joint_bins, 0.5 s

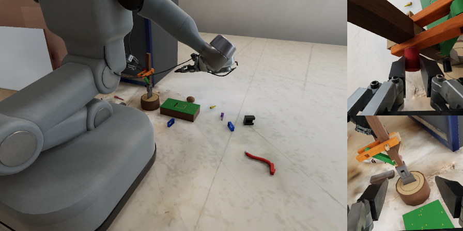R joints -42 38 -6 70 41 -4 -74, 434 -193 282, 9 91 -40, 92 -23 -32, 62. L joints -21 -38 108 -107 -14 -3 -15, 413 42 264, 40 -73 -55, -74 10 -67, 17. Camera -670 -640 755, 76 33 -56, 40 -92 0

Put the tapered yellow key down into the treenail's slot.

168 127 97 110 89 171 118 158 128 128 128 128 128 128 128 0
